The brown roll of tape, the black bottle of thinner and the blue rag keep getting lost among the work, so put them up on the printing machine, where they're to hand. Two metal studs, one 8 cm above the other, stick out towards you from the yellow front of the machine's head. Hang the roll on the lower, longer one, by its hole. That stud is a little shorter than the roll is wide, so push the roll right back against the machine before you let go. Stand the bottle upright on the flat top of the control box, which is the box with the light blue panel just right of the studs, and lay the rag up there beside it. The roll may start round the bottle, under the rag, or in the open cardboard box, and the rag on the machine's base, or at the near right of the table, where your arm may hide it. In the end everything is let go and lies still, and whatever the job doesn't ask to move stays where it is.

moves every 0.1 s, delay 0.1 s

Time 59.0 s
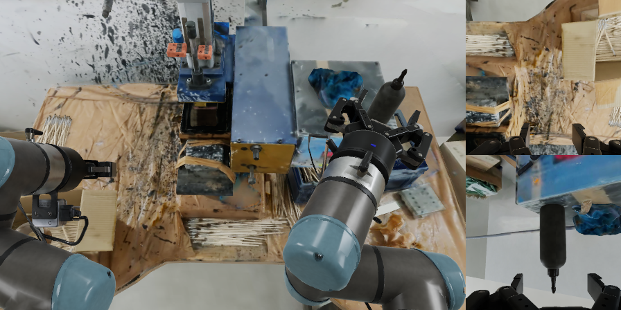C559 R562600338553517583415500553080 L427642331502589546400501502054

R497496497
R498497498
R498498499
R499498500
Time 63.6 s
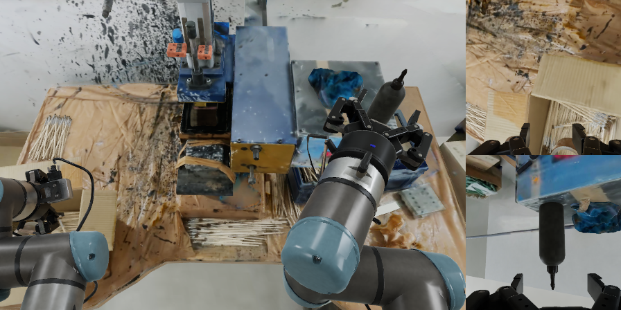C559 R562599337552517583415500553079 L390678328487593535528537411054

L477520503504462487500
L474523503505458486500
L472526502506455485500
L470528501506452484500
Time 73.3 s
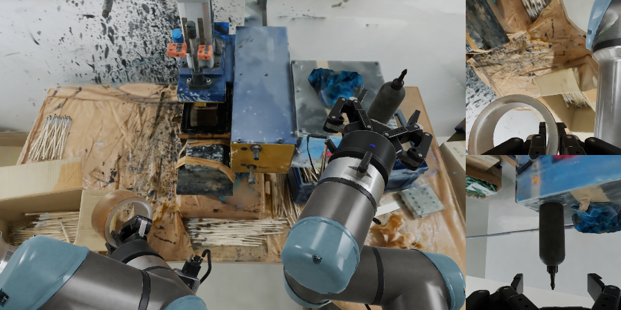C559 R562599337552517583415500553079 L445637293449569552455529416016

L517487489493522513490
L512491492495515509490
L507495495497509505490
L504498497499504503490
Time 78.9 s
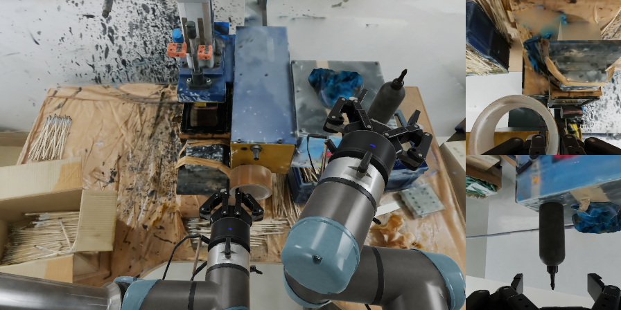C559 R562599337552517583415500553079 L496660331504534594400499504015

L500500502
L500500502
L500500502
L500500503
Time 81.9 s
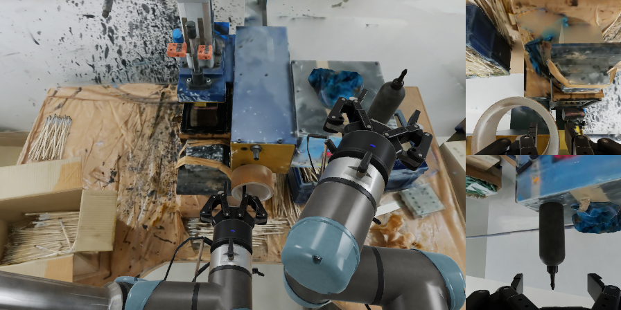C559 R562599337552517583415500553079 L498662330504535594400499505037

L501496475
L497493476
L494491479501499499500
L492490482
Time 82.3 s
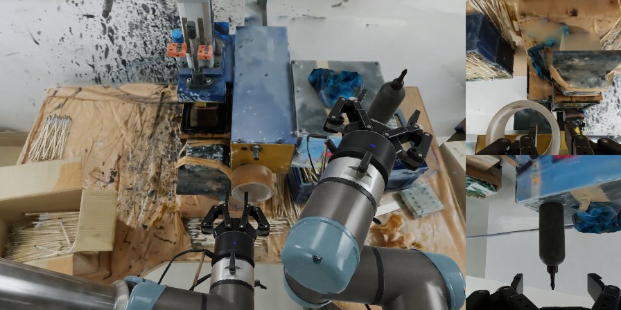C559 R562599337552517583415500553079 L498661324504536593400499505037

L491489486
L493491490
L495493494
L497495496
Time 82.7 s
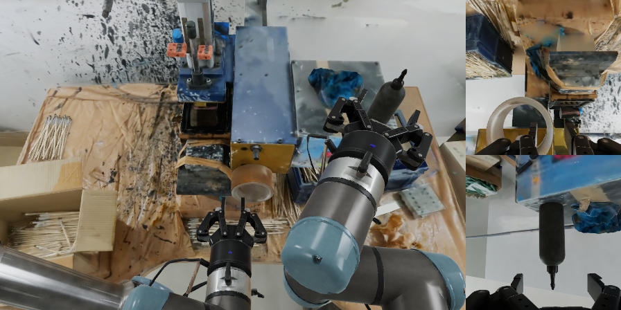C559 R562599337552517583415500553079 L496659320504535594400499504037

L499496498
L500497499
L500498500
hold
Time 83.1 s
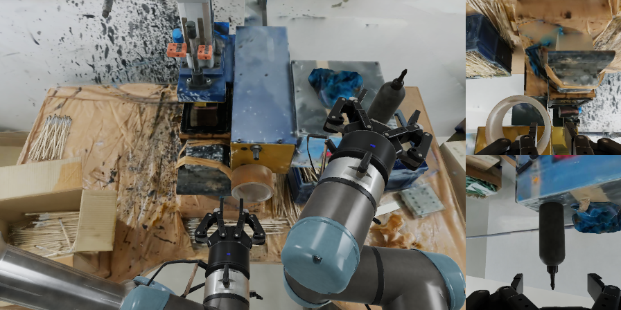C559 R562599337552517583415500553079 L496659320504535594400500504037

hold
hold
hold
hold
hold
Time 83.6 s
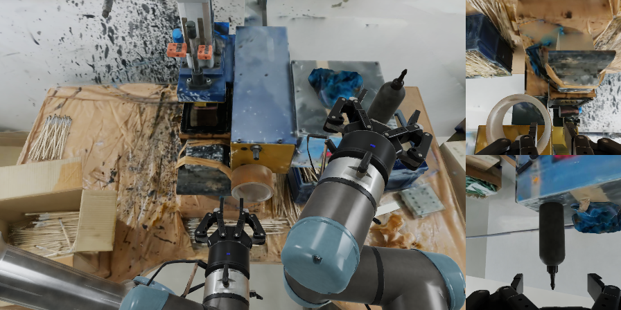C559 R562599337552517583415500553079 L496658320504535594400500504037

hold
hold
hold
hold
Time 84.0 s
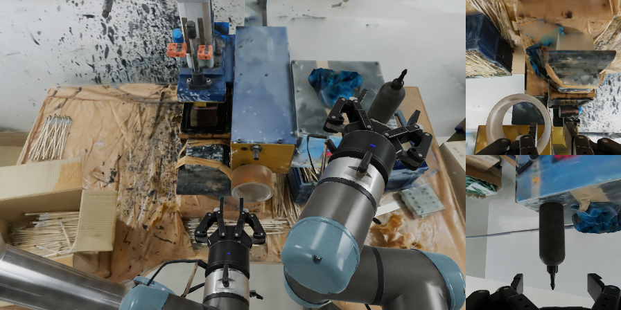C559 R562599337552517583415500553079 L496658320504535594400500504037

hold
hold
hold
hold
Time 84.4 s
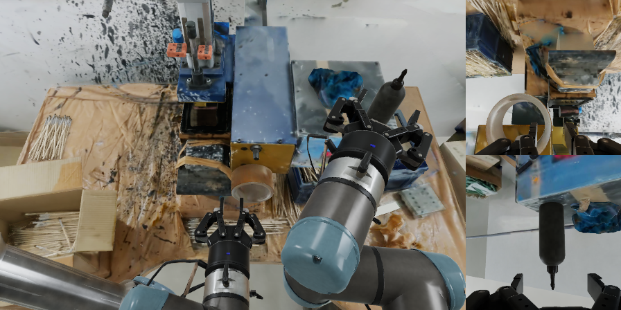C559 R562599337552517583415500553079 L496658320504535594400500504037

hold
hold
hold
hold
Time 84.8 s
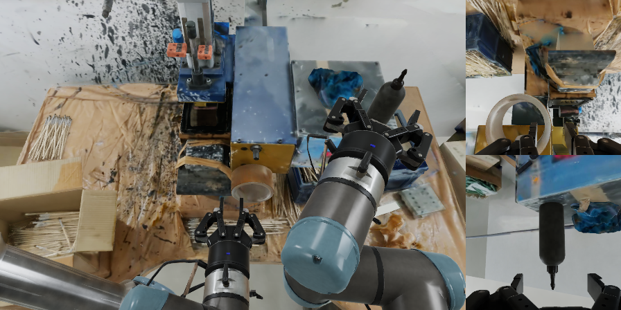C559 R562599337552517583415500553079 L496658320504535594400500504037

done
